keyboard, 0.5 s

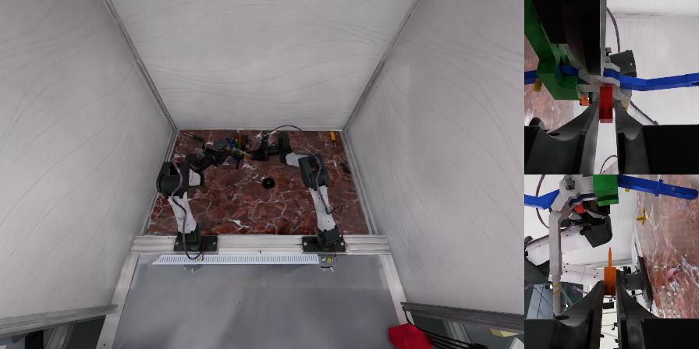R -40 843 613, -100 8 -4, 8 99 -7, 10. L -177 814 616, 70 -3 71, -6 -100 2, 11. Camera 964, 1 86 51, 100 -1 0

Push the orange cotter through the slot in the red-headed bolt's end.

R> a12 f1 w4 k1 x10 L> x11
